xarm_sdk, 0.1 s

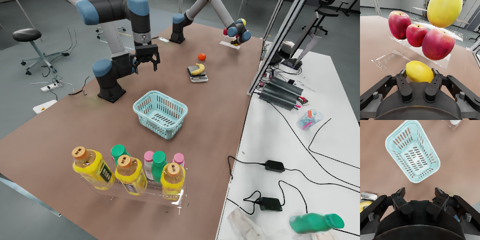R 330 -535 309, -1 0 -100, -66 -75 1, 85. L 621 696 68, -31 77 -56, 86 47 17, 69. Camera 755 -1085 759, -23 59 -78, 90 43 7
right.set_servo_cartesian([330.3, -534.9, 309.0, 179.5, 0.5, -41.5])
right.set_gripper_position(849)
left.set_servo_cartesian([621.0, 696.4, 68.2, 163.1, -54.1, 132.7])
left.set_gripper_position(688)

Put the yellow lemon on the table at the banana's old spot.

left.set_servo_cartesian([627.8, 679.9, 89.9, 162.6, -53.6, 133.0])
left.set_gripper_position(292)
